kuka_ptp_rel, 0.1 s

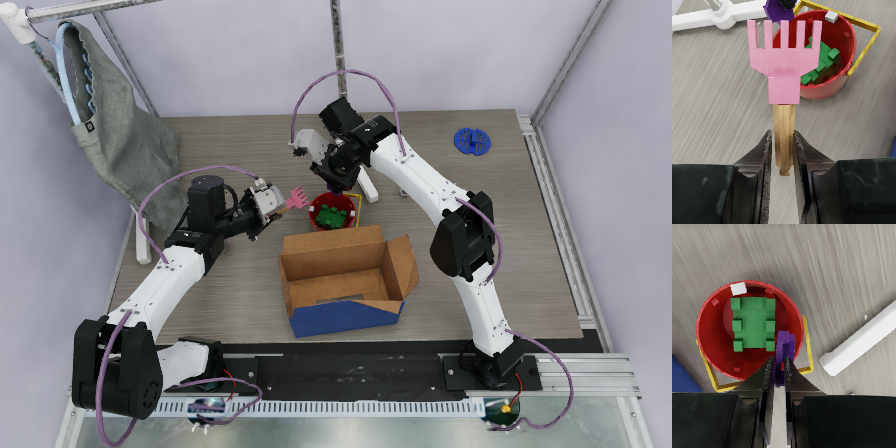R joints 38 129 129 -62 -12 -31, 401 28 148, 23 44 -87, 94 -34 8, 7. L joints -10 67 40 -4 38 40, 319 159 164, 56 -73 -40, -83 -47 -30, 14. Camera -175 17 950, 51 1 -86, -1 -100 -2

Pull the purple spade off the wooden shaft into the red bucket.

R: PTP_REL {A1 -0.02, A2 0.21, A3 0.14, A4 0.01, A5 0.03, A6 0.15}
R: GRIP(0.0)
L: PTP_REL {A1 -0.06, A2 0.02, A3 0.05, A4 0.07, A5 -0.05, A6 -0.04}
L: GRIP(0.0)
